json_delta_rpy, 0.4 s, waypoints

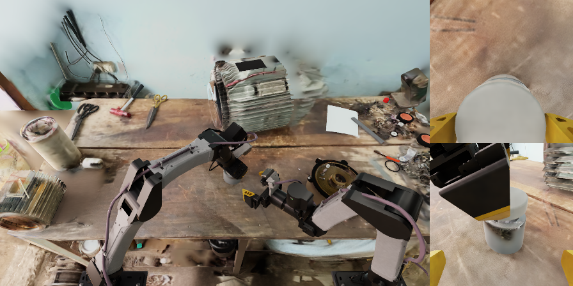R 314 -67 82, 68 71 -19, 72 -69 0, 93. L 382 5 88, 28 -29 -92, -72 -69 0, 65. Camera -114 58 820, 64 2 -76, 0 -100 -2

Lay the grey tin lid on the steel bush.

{"right": {"position": {"x": -0.2, "y": 0.2, "z": 0.0}, "grip": 1.00}, "left": {"position": {"x": -2.1, "y": 2.4, "z": -0.8}, "rotation": {"roll": 0.1, "pitch": 0.1, "yaw": -0.1}, "grip": 1.00}}
